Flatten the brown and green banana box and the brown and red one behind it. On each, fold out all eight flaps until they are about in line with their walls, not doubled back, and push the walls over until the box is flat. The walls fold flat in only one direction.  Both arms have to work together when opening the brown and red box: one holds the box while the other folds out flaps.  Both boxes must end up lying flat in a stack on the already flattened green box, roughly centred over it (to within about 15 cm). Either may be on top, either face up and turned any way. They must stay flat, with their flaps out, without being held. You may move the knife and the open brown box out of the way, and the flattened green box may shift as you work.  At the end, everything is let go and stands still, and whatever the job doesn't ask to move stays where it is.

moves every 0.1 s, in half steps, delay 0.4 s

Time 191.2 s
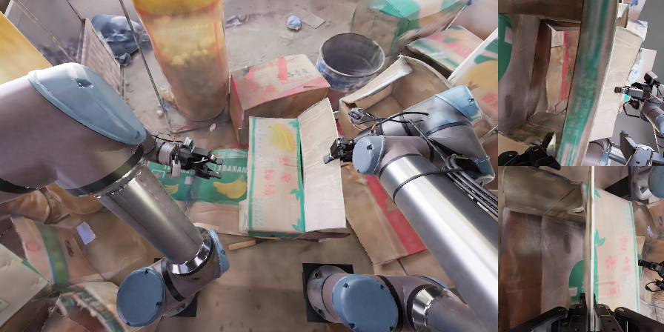C565 R557645320443582503418443505005 L477666320596505472510402517080

L515530481511536448500
L515528481510532451500
L514522483508526458500
L515520484510520462500
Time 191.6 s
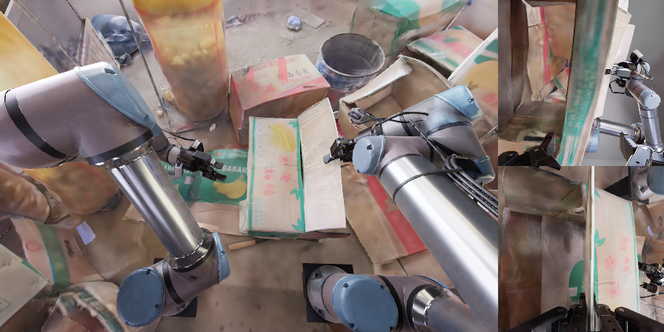C565 R557645320443582503418443505005 L478670318589486457491401513080

L515518484512516465500
L517516486512514468500
L515514487512512471500
L515512487512510474500
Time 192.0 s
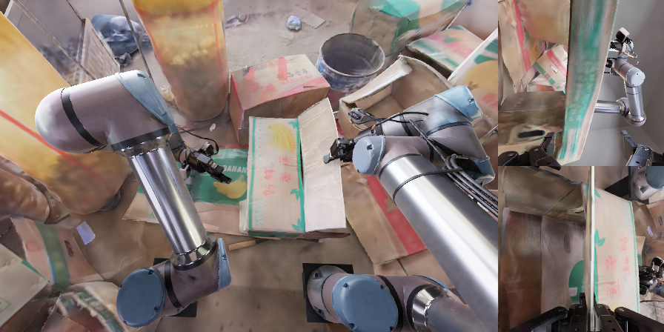C565 R557645320443582503418443505005 L479672316579472445473404510080

L514510488511508477500
L514510488510508478500
L512508489508506479500
L511508491508506482500
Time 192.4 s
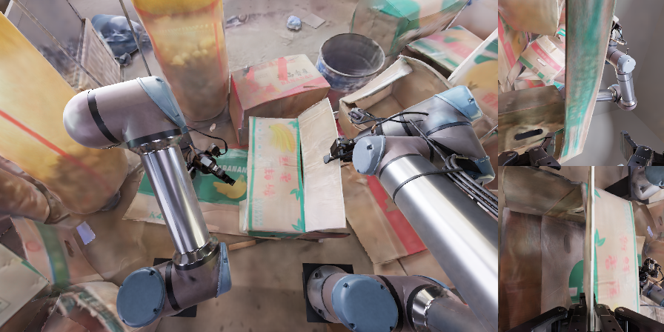C565 R557645320443582503418443505005 L481674314572465439462408507080

L511506491507506483500
L508506491507506486500
L508504491505504488500
L506504492505504488500
